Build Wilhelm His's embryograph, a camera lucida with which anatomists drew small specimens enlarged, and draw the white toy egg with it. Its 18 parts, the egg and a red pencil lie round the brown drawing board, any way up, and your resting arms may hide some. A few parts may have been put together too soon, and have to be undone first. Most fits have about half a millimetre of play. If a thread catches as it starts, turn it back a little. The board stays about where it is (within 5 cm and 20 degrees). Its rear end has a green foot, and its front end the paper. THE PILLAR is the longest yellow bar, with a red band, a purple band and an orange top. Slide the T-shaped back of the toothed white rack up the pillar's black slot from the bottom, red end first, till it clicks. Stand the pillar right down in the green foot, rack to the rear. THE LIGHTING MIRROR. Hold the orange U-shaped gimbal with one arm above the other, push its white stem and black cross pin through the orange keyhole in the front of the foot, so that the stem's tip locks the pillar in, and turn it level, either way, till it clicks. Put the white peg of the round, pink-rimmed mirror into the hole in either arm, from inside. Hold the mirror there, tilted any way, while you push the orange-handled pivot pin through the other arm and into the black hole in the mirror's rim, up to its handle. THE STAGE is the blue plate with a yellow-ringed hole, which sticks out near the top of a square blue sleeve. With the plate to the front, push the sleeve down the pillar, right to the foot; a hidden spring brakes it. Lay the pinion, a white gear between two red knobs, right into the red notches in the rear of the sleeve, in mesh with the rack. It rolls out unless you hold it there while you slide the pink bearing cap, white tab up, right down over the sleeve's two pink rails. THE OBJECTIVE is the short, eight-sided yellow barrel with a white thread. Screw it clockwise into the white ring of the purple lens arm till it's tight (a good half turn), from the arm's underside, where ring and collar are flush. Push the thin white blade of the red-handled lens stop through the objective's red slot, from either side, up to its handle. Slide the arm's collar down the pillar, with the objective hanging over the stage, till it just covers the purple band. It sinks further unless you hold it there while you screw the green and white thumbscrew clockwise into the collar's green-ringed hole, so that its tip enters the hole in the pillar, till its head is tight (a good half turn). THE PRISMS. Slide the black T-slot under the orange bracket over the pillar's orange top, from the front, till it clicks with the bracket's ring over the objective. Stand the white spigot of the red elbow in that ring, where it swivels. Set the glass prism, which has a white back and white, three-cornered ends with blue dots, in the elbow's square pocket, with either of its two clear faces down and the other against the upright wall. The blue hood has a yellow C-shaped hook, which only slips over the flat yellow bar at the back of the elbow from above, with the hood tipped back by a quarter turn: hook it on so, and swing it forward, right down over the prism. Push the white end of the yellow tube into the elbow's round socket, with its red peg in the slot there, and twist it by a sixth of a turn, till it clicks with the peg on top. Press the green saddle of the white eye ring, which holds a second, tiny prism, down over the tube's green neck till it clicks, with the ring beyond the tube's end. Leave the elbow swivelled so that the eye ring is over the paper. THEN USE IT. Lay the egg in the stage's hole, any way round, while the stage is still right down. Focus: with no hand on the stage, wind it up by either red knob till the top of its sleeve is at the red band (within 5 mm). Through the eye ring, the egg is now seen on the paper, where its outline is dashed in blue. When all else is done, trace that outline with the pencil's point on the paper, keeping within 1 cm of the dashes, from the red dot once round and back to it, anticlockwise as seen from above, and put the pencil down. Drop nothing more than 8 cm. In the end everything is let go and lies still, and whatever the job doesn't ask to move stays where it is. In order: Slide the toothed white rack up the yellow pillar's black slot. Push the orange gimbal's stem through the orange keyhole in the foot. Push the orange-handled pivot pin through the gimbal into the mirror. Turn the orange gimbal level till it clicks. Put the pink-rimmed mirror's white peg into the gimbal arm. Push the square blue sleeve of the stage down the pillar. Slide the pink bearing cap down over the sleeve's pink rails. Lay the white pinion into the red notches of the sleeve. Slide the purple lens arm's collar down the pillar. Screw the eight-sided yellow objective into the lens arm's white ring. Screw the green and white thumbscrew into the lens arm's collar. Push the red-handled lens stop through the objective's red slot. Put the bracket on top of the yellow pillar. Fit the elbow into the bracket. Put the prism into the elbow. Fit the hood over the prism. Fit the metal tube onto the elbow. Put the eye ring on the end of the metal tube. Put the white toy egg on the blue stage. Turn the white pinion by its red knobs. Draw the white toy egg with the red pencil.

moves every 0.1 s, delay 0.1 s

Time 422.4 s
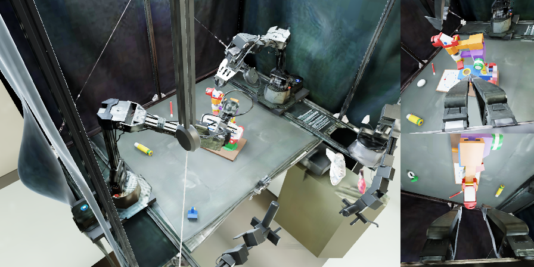C545 R518672494474595519452504412033 L520685463514534593593526476000

R515495495496508501500 L502518476492501496540
R521493492494511502500 L503525466489502496540
R519496492496507501500 L503521471491503497524
R518501493496507500500 L501521472491502498511
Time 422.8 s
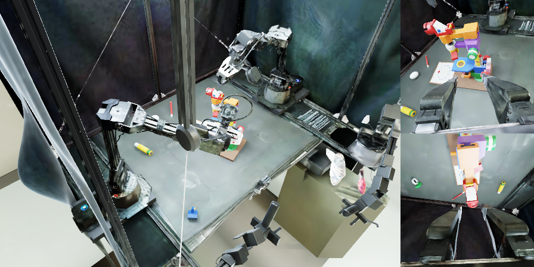C545 R521669493473595516443498418033 L520690456517542589594520473047

R518503494496510500500 L498523469490501497500
R520503494495512501500 L498526463489501497500
R516503494496508500500 L499520471492501498500
R517503495496508500500 L496520472491501499500
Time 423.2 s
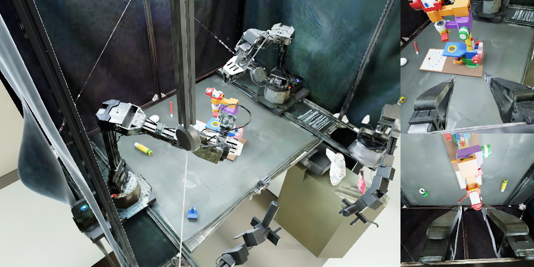C545 R527668492474595514433493426033 L520697446519551584595512471054

R518504496496511500500 L493524470490499499500
R522504495495512500500 L492527464488499499500
R516504494497507499500 L494519474492500500500
R516505494496507499500 L493519474492499500500
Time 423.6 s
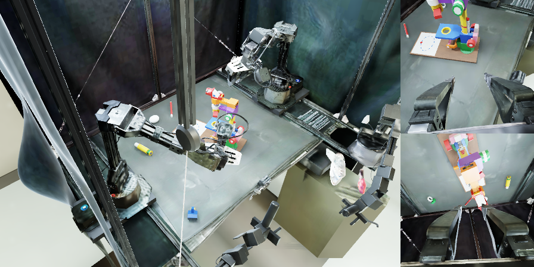C545 R532668491474596512424488436033 L519704436520560578595506471054

R517506496496511499500 L490522471491498500500
R521505495495513500500 L488526464489498500500
R515505496497508500500 L491519474493499501500
R515507494497507499500 L489518474493499501500
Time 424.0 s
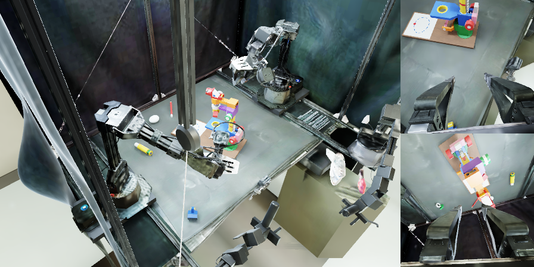C545 R537667490475596510416483448033 L517709427520567571596501473054

R516511494496510499500 L487520471491498501500
R518511493494512499500 L484524465490497501500
R514509493496508499500 L488517475493499501500
R513511493497508499500 L486518475493498502500
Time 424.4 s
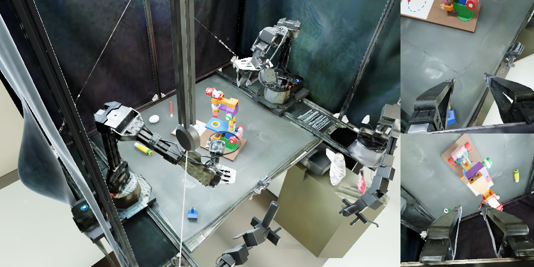C545 R542669489475597507411480460033 L513715417518574565597497476054

R514514492497511499500 L482520472492497502500
R517516491495512499500 L479522466491496502500
R513512493497507499500 L485516475494498502500
R512514493497508499500 L483516476494498503500
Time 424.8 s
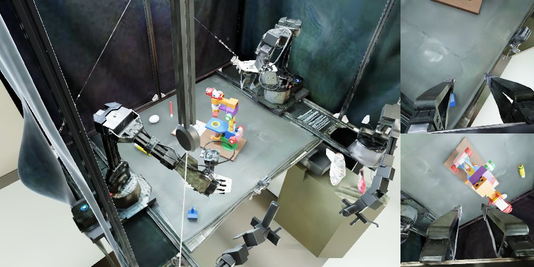C545 R545672488476597505406478473033 L509720408516580558598495480054

R513517492496511498500 L479518473492496503500
R516519490495513498500 L475521467491495504500
R518521489495513498500 L472522467491494504500
R518523489495514498500 L471524469491494505500
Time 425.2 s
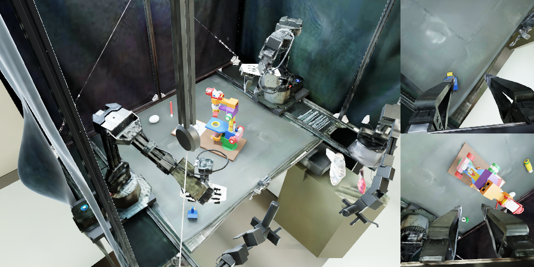C545 R549675486477597503403477489033 L503725399511585551599495487054

R517522490496513498500 L472524472491494505500
R519525490495515497500 L473530481493494505500
R521529489495517497500 L474536489495494505500
R516524491496512497500 L481528495497495504500
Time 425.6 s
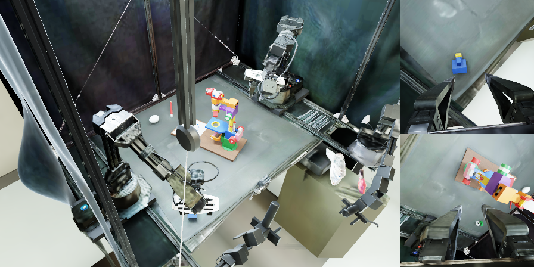C545 R554682483478598501403479510033 L495733390505590542600497495054

R517526491496513497500 L488516498499498503500
R520530491495517497500 L492508499
R523535490495520496500 L493505500
R525537490494520495500 L493505500
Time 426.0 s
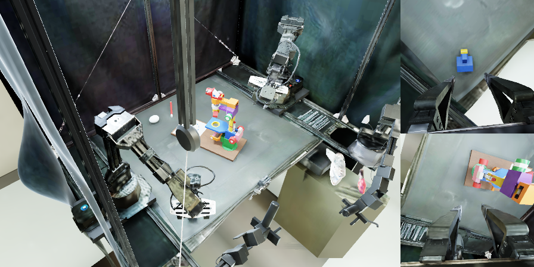C545 R560690481481598498407482531033 L493737390503591541600498498054

R525537492495520495500 L493505500
R525538494495520495500 L495504500
R525538495496520495500 L497502500
R525538496496520495500
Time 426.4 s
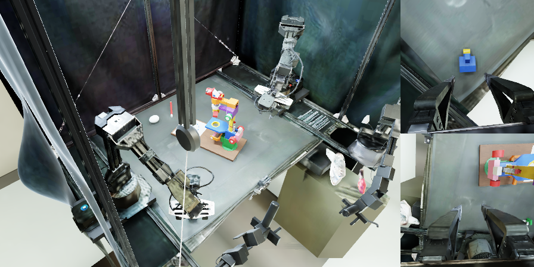C545 R567701478485599495418490556033 L491738390501591541600500498054

R523536499497519495500
R520532501498517496500
R518527502499514496500
R512519501499508497500
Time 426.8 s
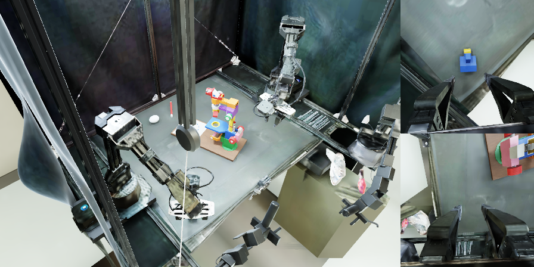C545 R574712478488599494434496575033 L491738389501591541600500498054

R510517502500506498500
R509516503500507498500
R510515503501507498500
R508512502501504499500
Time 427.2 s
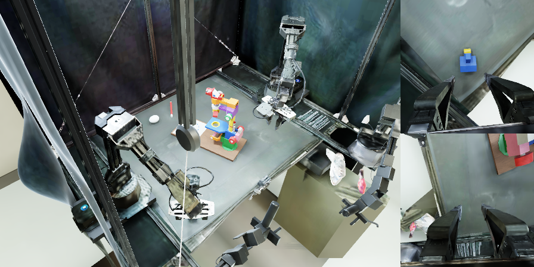C545 R576716478489599494441499581033 L491738389501591541600500498054

R507511502501503499500
R507512502501504498500
R508514503501505498500
R508514503501505499500
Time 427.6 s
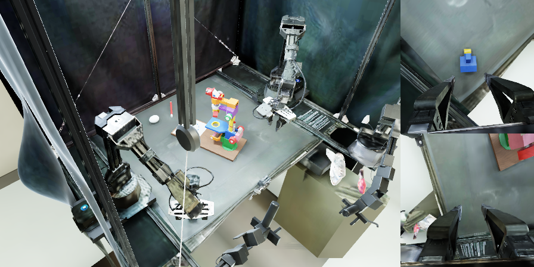C545 R577718479490599494445500584033 L491738390501591541600500498054

R508513502501504499500
R506510502
R505508502
R504508501
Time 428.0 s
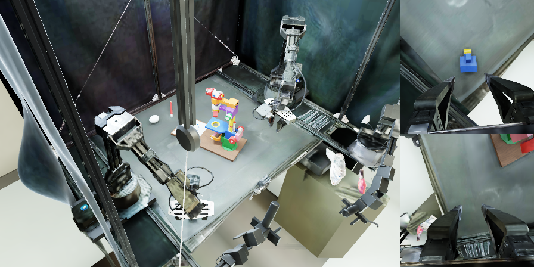C545 R579720479491599494449501586033 L491738390501591541600500498054

R504507501
R504507501
R503506501
R501505501
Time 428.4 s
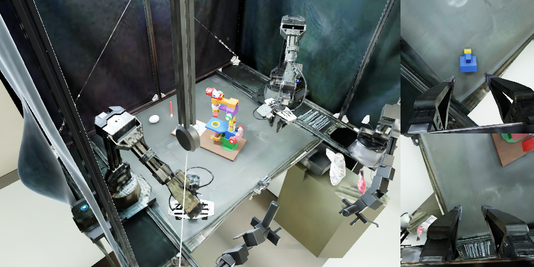C545 R579720480491599494449500586033 L491738390501591541600500498054

R501504501
R501502500
hold
hold
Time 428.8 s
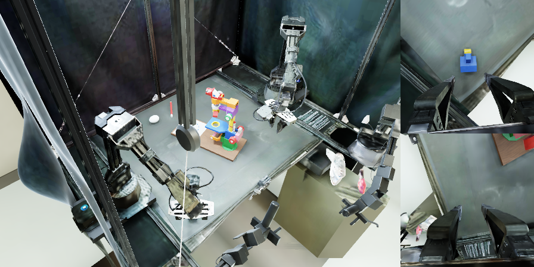C545 R580721480491599495449500586033 L491738390501591541600500498054

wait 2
L502509504
L502517507
L503515507500500499500
L502513508
L501513509
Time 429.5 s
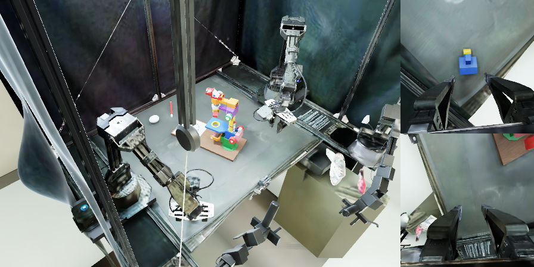C545 R580721480491599495449500586033 L491742390502591541600499496054

L501509508
L501508507
L501509507
L502509508
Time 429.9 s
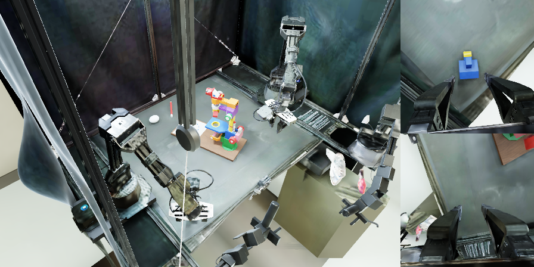C545 R580721480491599495449500586033 L491745392503591541600499496054

L501507506
L501506506501498501500
L500507507
L500507508
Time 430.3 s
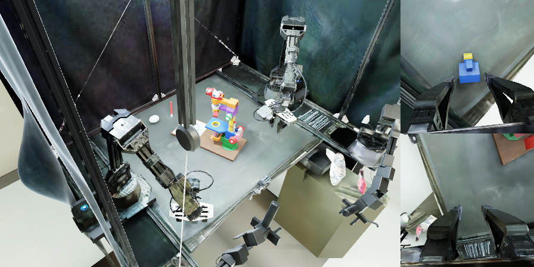C545 R580721480491599495449500586033 L491748393502591541600500496054

L500507507
L500504505
L500502504
L500502504
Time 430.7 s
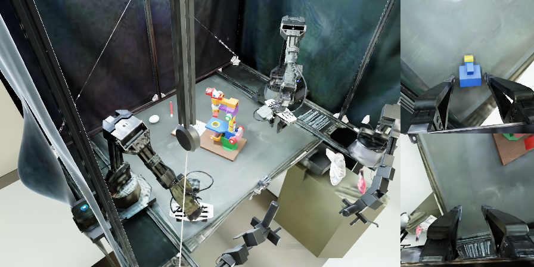C545 R580721480491599495449500586033 L491749394502591541600500496054

L501501504
L501501504
L500501502
hold
hold
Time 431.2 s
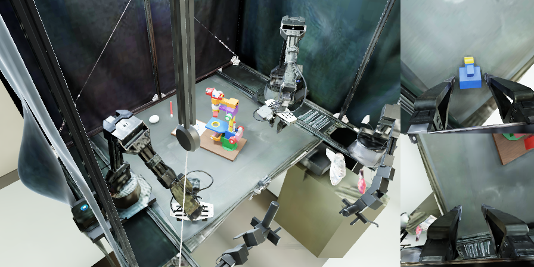C545 R580721480491599495449500586033 L491750395501591541600500497054

hold
L501500501501500500460
L501500500501501500460
L500499500500500500460
L500499499500500500466
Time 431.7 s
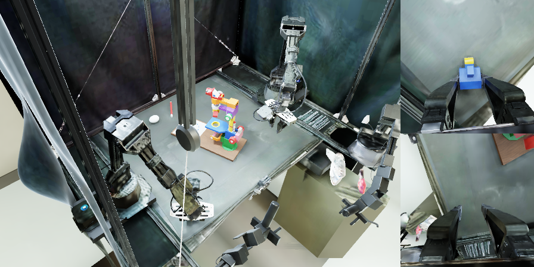C545 R580721480491599495449500586033 L491750395501591542600500497035

L500500499500500500466
L500499500500500500466
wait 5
R500496515506502498500 L500490502
R500492530511504496500 L499480504501499501490
R499489535512505496500 L500476505
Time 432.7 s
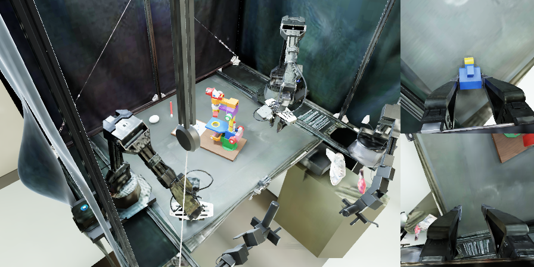C545 R580721482492600499450497587033 L490748395500590543600501498035

R499486537512506496500 L513476509497501501490
R501485540514506495500 L524477514494503502490
R502486540514506495500 L528478516493504501490
R503486536513506496500 L531486519493506501490
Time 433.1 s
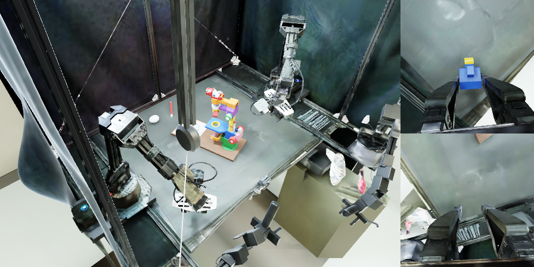C545 R581716495498599515455485588033 L494741399498592540600505495035

R504486534512505496500 L534493521493509500490
R505485533511504496500 L538497524492509500490
R503491523508504497500 L527499517495505500490
R504490523508504496500 L525499519496506499490
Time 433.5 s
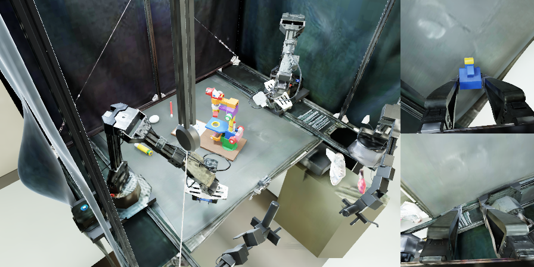C545 R582711505504596528459476588033 L503739407499595532599507484035

R506488527509504496500 L527499522495510499490
R506485530510505496500 L531499528495510499490
R504492521507503497500 L532497532496509498490
R502498512504502498500 L532497532496510497490
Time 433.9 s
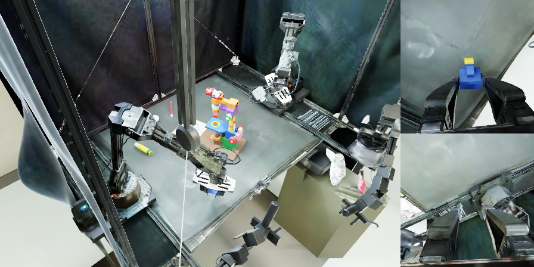C545 R584706512509593535461471587033 L511739415501596527596507472035

R501502507503501499500 L531497530497511497490
R500502506 L532496532498511496490
R500502506 L533495532498512495490
R500503506 L532495531498512495490
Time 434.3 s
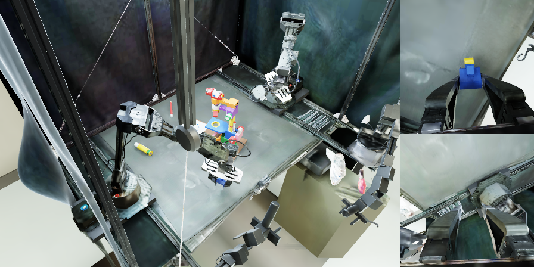C545 R585705513510592537461470587033 L520739426505597523591505458035

R499502504 L534493531499513495490
R500501502 L536493530500514494490
L535492527501513494490
L537492525502514494490
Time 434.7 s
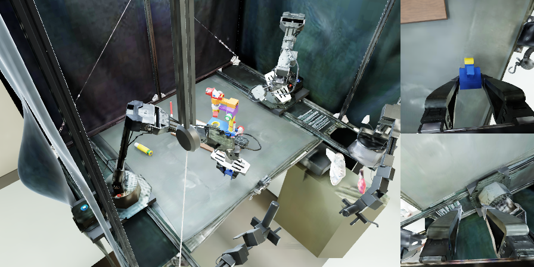C545 R585705514511592538461469587033 L529739436511597520582502443035

L541491523502516493490
L536491518502513493490
L537490517502513492490
L542489518503515492490
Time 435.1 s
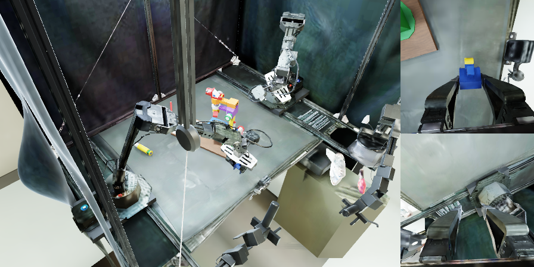C545 R585706515511592538461469587033 L540738443519596519570500429035

L537488516503513492490
L535498516504511492490
L533506515504511492490
L530508513504510493490
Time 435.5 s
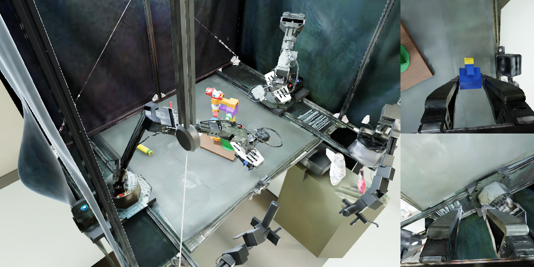C545 R585706515511592538462468587033 L550740447527595518557499418035

L521508509502506495490
L514508505501503496490
L510506503501501496490
L509504504501501496490
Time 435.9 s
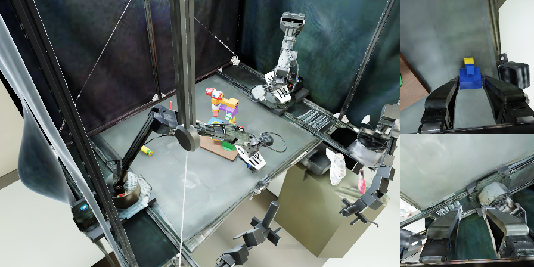C545 R585706515511592538462468587033 L555746449530594517551499414035

L507503503501501497490
L505502503
L503502503
L503502503
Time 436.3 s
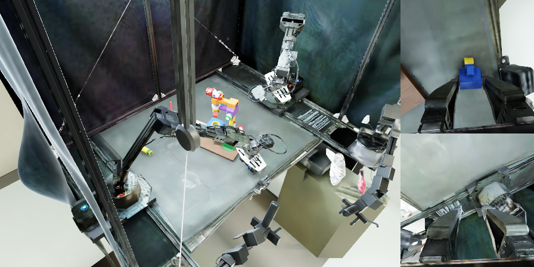C545 R585706515511592538462468587033 L556749449531594517551499414035

L503503503
L502503502
L501503502
L500504502
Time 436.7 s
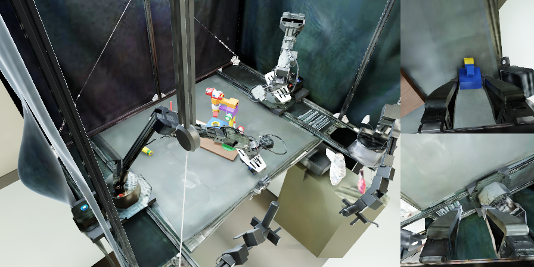C545 R585706515511592538462468587033 L556749449532593518550499413035

L500503502
L500503502
L499504502
L500503502
L499503501
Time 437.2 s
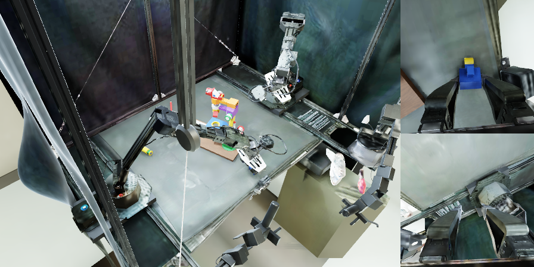C545 R585706515511592538462468587033 L557749449533593518550499413035

L498503502
L499503501
L499502502
L499502501
L499503501
L499502501
R499500500500500500518 L500501502500499501514
R500500500500500500518 L501501502500499501511
R500500500500500500510 L501500502500500500508
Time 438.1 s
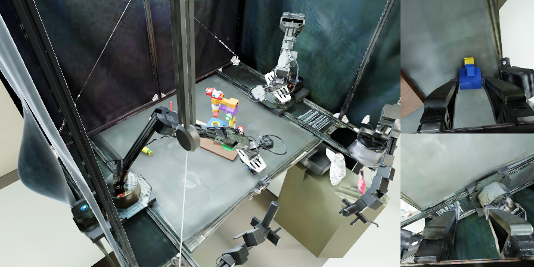C545 R585706515511592538462468587045 L556751449532593518550499414040

L504493502
L500481499
L496469495
L494460492502501498500
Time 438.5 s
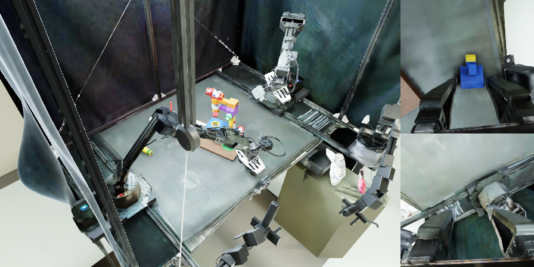C545 R585706515511592538462468587051 L554751449530594517551500414045

L497454491503501496500
L496458494511501495500
L494463496518501495500
R499500500 L491462502522500494500
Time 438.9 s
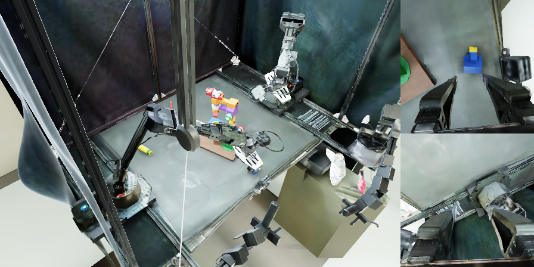C545 R585706515511592538462468587051 L550742449529592525552506415045

R499501499499500500500 L489459507522500492500
R494504485496500501500 L488459512520499491500
R489507471493499502500 L488460513517498490500
R485507462491498503500 L489462512515498490500
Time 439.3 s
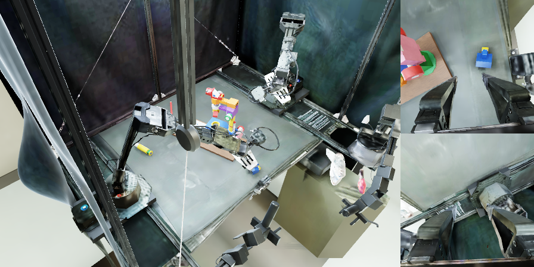C545 R584707513510592537461469587051 L545733452533582547557522421045

R483507459491497503500 L487462513514498490500
R482507458491497503500 L484461515513497489500
R483506462491498503500 L484462514512497489500
R484506462492498503500 L482464515511496489500
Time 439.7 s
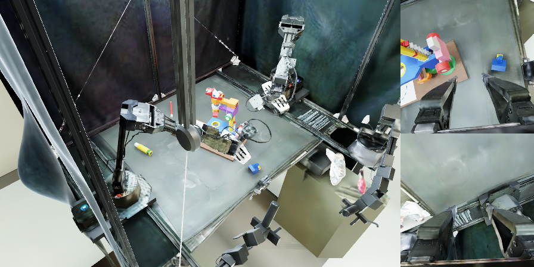C545 R579711500507595530459476588051 L539723458538570560564527428045

R483506461491498503500 L478465517511495489500
R483506462491498503500 L477465518510495489500
R482506461491498504500 L475466519510494488500
R482506461491498504500 L473467520509493488500
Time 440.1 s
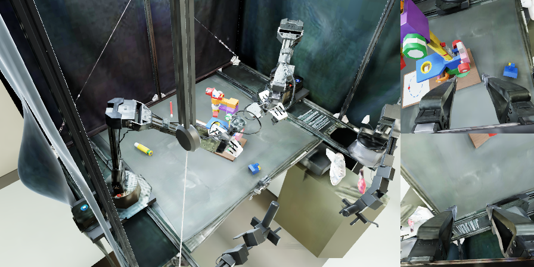C545 R575715488504597522457482589051 L531714463542558570572526436045

R482506461491497504500 L471469520509493488500
R482505461491497504500 L469471520508493488500
R482506461490498504500 L468472519508493488500
R482506461490498504500 L467473519507493488500
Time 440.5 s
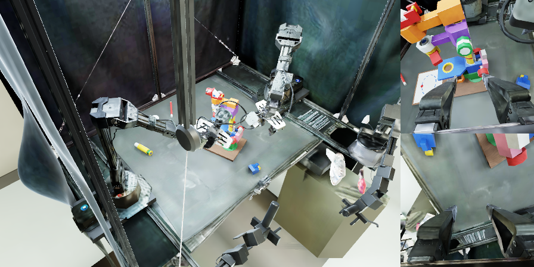C545 R570719476500599515455487588051 L521705470542545578581520445045

R482506461490497504500 L466475518507493488500
R481506460490497504500 L464477516507493488500
R481506462490497504500 L466478515507493488500
R482507462490497504500 L466481513506494488500
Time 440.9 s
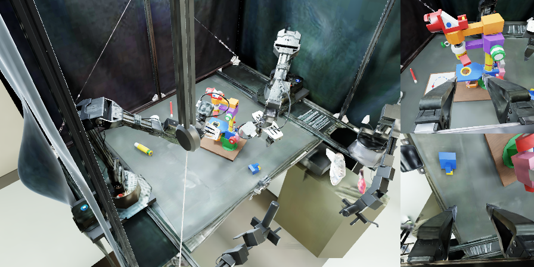C545 R565725464497600506452493588051 L508698475541534585588510454045

R483507465491498504500 L468483510506494489500
R484505469492498504500 L471485508505495491500
R487502475493498503500 L478488506505496493500
R489502482494499502500 L488493505503498497500
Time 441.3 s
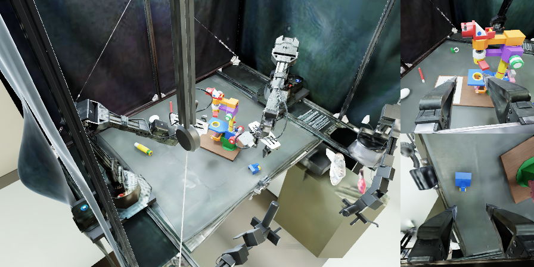C545 R560731454494600500450497587051 L498693478539524589592500460045

R491502487495499502500 L496496503
R492502489496500502500 L499497502
R494500491496500502500 L501498500
R494499491496500502500 L500498501
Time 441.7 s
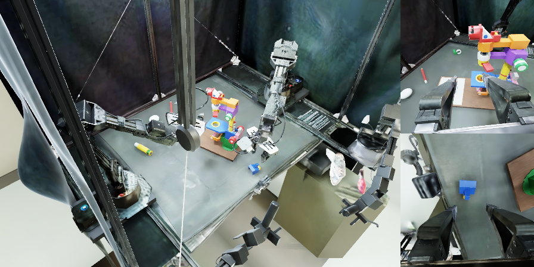C545 R559735452493600498449498586051 L496692479538522590592499461045

R494499492497500502500 L501498500
R494498493497500501500
R494498492497500501500
R495496492496500501500
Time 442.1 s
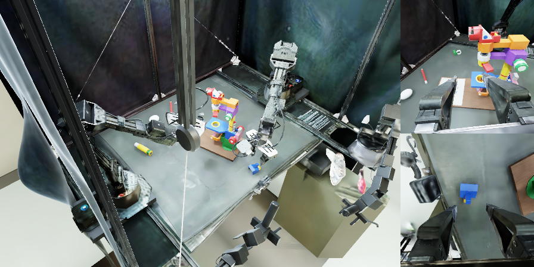C545 R558738451493600499449498586051 L496692479538522590592499461045

R495492493496500502500
R495490494496500502500
R496490494497500501500
R496490495497500501500
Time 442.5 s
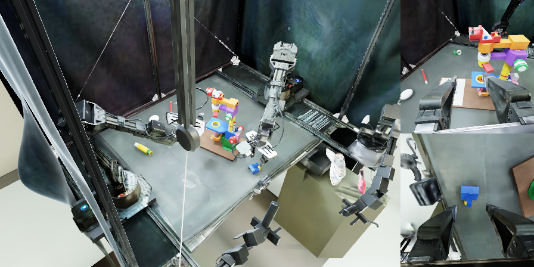C545 R558739450493600498449498586051 L495692479538522590592499462045

R497490494497500501500
R497491495497500501500
R496491496
R497492497
R499493498
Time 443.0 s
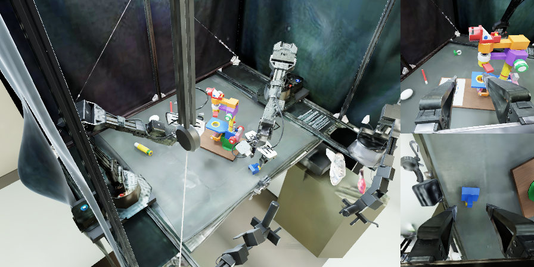C545 R557739449492600497449499586051 L495692479538522590592499462045

R500495499
R500497499
hold
hold
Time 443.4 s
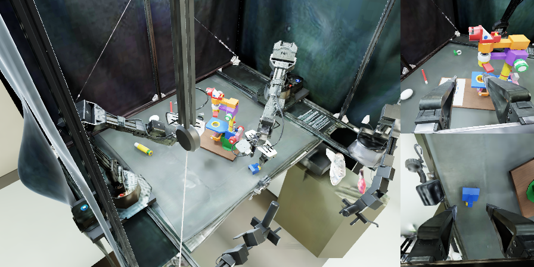C545 R557737449492600495449500586051 L495692479538522590592499462045

hold
R498508500500505499500
R496517499500510499500
R497517499501508499500
R498520501502504499500
